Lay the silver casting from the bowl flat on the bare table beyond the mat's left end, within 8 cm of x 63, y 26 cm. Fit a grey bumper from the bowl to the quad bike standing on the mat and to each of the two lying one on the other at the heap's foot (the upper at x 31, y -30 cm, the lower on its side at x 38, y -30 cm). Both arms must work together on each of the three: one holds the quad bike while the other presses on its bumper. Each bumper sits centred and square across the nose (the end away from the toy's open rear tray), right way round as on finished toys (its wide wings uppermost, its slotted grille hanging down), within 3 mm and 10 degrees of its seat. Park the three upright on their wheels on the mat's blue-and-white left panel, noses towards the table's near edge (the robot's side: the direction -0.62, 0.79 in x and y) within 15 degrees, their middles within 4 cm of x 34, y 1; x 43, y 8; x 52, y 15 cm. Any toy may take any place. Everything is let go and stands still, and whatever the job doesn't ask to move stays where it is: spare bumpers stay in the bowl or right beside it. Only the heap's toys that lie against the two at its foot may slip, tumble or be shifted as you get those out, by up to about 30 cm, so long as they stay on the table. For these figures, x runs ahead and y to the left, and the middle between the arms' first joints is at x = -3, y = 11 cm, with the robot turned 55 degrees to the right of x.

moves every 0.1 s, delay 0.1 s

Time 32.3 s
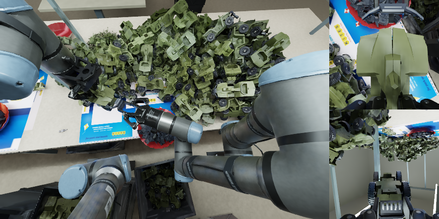C568 R457613298407506536464498407037 L432611308504600498464499407016

R491501504
R491501504
R491501504
R491501503
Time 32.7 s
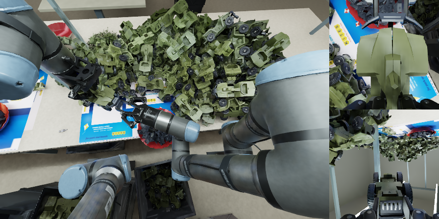C568 R455613299407506536463498407037 L432611308504600498464499407016

R491501503
R493501502
R495500501
R497500501
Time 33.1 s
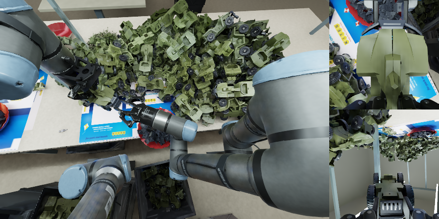C568 R453613300407506536463498407037 L432611308504600498464499407016

R498500501 L502500499
L502500499
L502500499
L502500498
L502500498
R501500499 L503500498
R502500499 L503500498
R503500498 L503500499
R505500498 L503500499
R504500498 L502500499
R503500499
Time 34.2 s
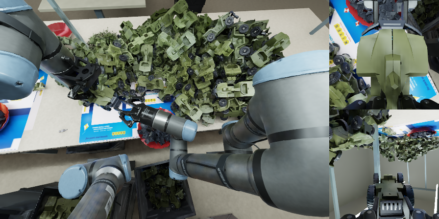C568 R453613300407506536463498407037 L432611308504600497464499407016

R502500499
hold
hold
hold
R501500500499500500515
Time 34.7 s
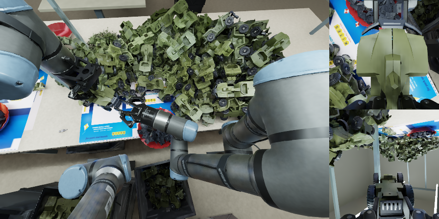C568 R454613300407506536463498407037 L432611308504600497464499407016

R502499499499500500515
R502499499500500500515
R501500499500500500515
R507499497500500500514
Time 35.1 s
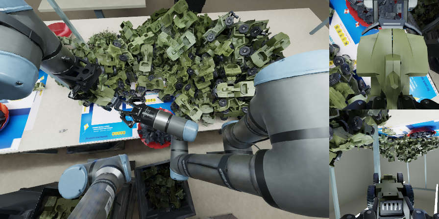C568 R454613300407506536463497407045 L432611308504600497464499407016

R513499495
R531494497500502500500 L493500502
R548489500501505500500 L487501505
R563479520501510501500 L469507498501510501490
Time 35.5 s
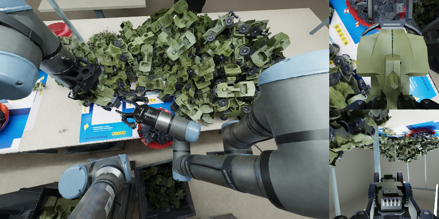C568 R457613299407506537463497407052 L432611308504600497464499407016

R573470539502515502500 L453514491501519501490
R579464557503519502500 L434524477501534501490
R582459569503522502500 L419531466502545501490
R584457574503524501500 L410539458502553501490
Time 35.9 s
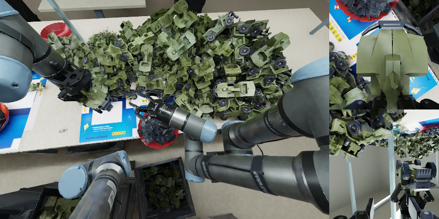C568 R473606307412504547453498412052 L422614306503600498451500413016

R584456576503524501500 L405545453503558502490
R579459571503523501500 L407559454503560502490
R573462566503521501500 L408571456503561502490
R558469552502517501500 L420591465503557502490
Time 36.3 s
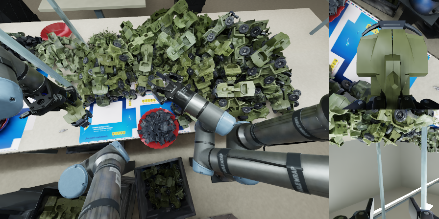C568 R492596325422502563437500422052 L402623297501600499421501439016

R545476540502513501500 L432607474502552502490
R529484525501508501500 L449615483502542501490
R517490515501505501500 L465615490501532501490
R509495508 L481607496501520500490
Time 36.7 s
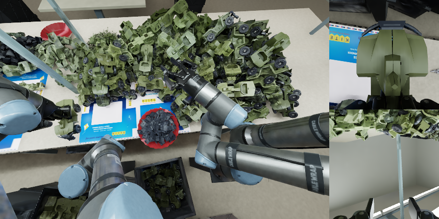C568 R504590336430501572428500430052 L386645291500600501403500475016

R504497504 L491599500500511500490
R502499502 L497583501500505500490
L500569502
L501551501
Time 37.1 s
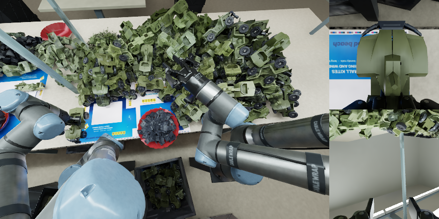C568 R506589337431500573427500431052 L382669291499600501401500488016

L502538500
L502527500
L502521500
L501514500
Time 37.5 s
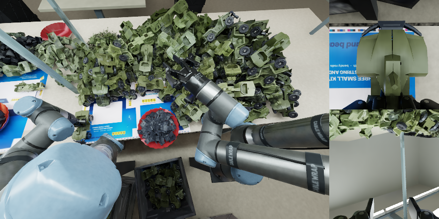C568 R506589337432500573427500432052 L382679291499600501401499488016

L501510499
L501506499500500499525
L501504499500500499525
L501502499500500499525
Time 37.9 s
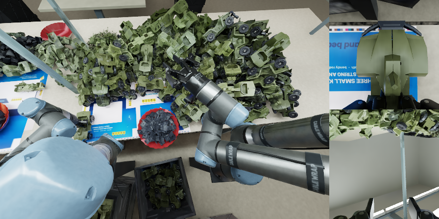C568 R506589337432500573427500432052 L382682291499600501401499488016

L501502500500500500525
L501501500500500500523
L501501500500500500508
hold
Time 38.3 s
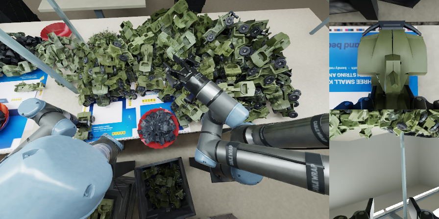C568 R506589337432500573427500432052 L382682291500600502401500488041

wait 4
L500493500
L500486500
L499473500
L499461501
L499443501
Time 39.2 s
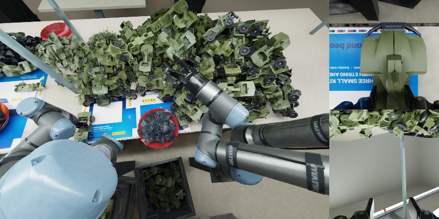C568 R506589337432500573427500432052 L382679291500600501401500488042

L500427500
L522424498497492501475
L544426495494484501475
L571445492489473501475
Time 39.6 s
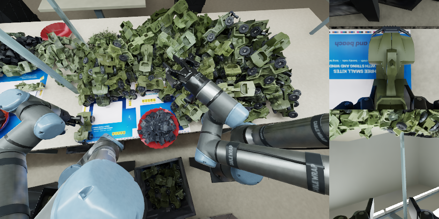C568 R506589337432500573427500432052 L384664291500600501401500486042

L592462490486465502490
L605477488484459502484
L613486487483456503500
L617491487482454503500
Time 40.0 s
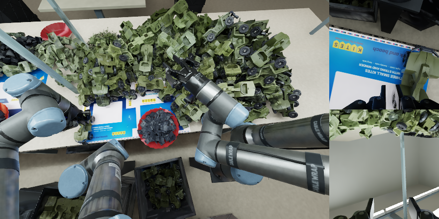C568 R506589337432500573427500432052 L404654290501600490408497461017

L620494486482453503500
L624495486481452503500
L628495486480451503500
L630496485480450503500
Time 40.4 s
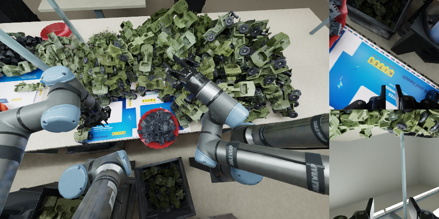C568 R506589337432500573427500432052 L430653288506597478427489432017

L631496485480450503500
L613510487482457503500
L594523489485464502500
L563529492490476502500
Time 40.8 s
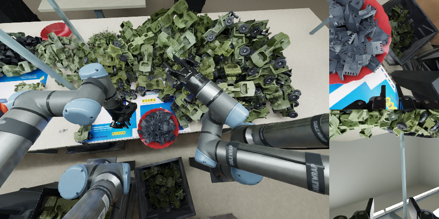C568 R506589337432500573427500432052 L459653285515593467459476412017

L538531495494485501500
L520524496497492500500
L510516498498496500500
L504509499
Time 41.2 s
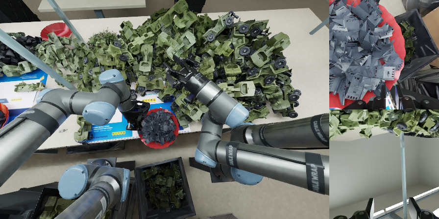C568 R506589337432500573427500432052 L471659284520591464473469409017

L502504500
L501502500
hold
hold
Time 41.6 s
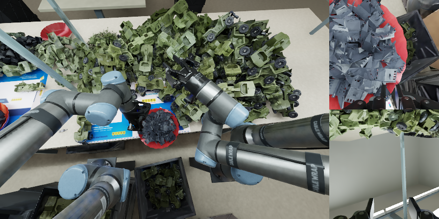C568 R506589337432500573427500432052 L472661284520591463474469409017

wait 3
L501506497501502498500
L502512494501504496500
L503522489501507493500
L504529486501509490500
L505530486500508492500
L505529486500506494500
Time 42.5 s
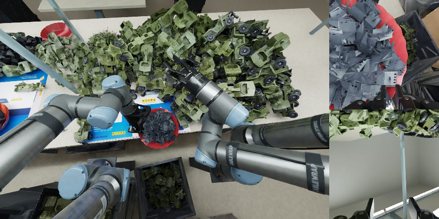C568 R506589337432500573427500432052 L473666281523590463468471410017

L505525488500504496500
L505522490500502498500
L504516493
L503510496
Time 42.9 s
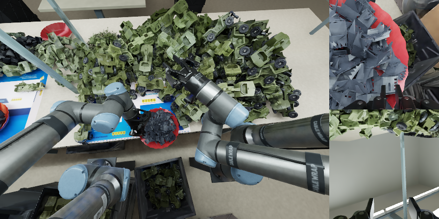C568 R506589337432500573427500432052 L474672278525589462464472411017

L502506498500500500483
L501503499500500500483
L500501499500500500483
hold
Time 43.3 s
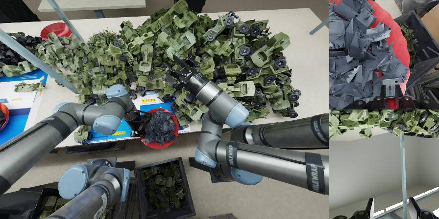C568 R506589337432500573427500432052 L475674278525589462463472411012

L500500500500500500492
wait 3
L499495501
L499489502
L498479503
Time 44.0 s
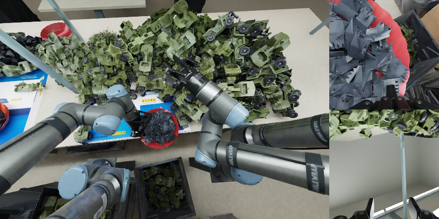C568 R506589337432500573427500432052 L475674277525589462463472411002

L498471504
L498452505
L497437505
L494419509507505490498
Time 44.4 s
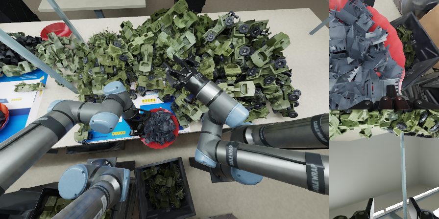C568 R506589337432500573427500432052 L474667278525589461463472411002

L491407512513509481498
L488414517522516468498
L486425519529521458498
R496503494500498500500 L485439522534525451498
